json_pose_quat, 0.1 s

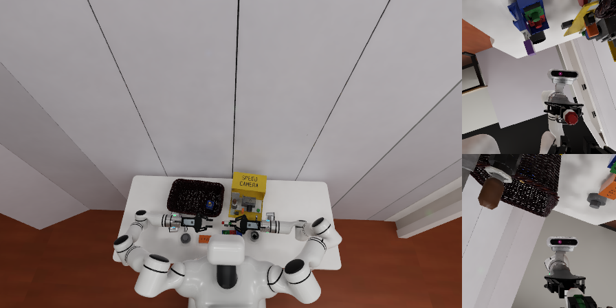R 256 -12 225, 5 100 -5, -92 3 -38, 12. L 249 90 239, -2 -100 0, 94 -2 34, 23. Camera -96 -8 1435, 52 1 -85, 4 -100 1
{"right": {"position": [0.256, -0.012, 0.225], "rotation": [0.583, -0.591, 0.418, 0.368], "gripper": 0.012}, "left": {"position": [0.249, 0.090, 0.239], "rotation": [0.574, 0.583, 0.402, -0.410], "gripper": 0.023}}

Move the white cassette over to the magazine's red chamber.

{"right": {"position": [0.251, -0.009, 0.228], "rotation": [0.584, -0.573, 0.414, 0.399], "gripper": 0.000}, "left": {"position": [0.249, 0.091, 0.239], "rotation": [0.575, 0.583, 0.403, -0.410]}}
